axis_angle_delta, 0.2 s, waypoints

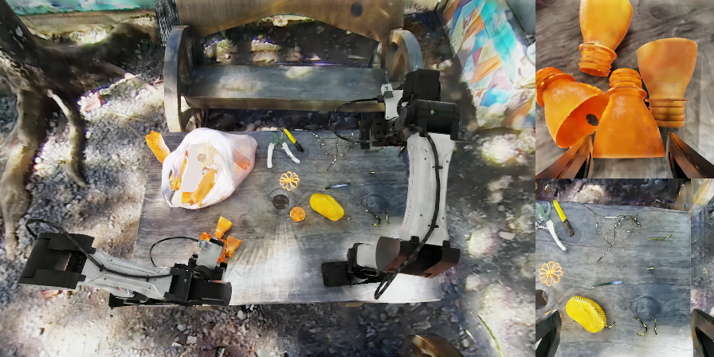R 274 -361 309, 48 -2 -88, -2 -100 2, 98. L 75 102 25, 63 -27 -73, -40 -91 -1, 55. Camera -156 -42 937, 47 -3 -88, -9 -100 -1

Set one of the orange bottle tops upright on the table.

left position: 0.0 0.0 -0.2; rotation: 0.04 0.83 0.56 1.0; gripper: 5.4
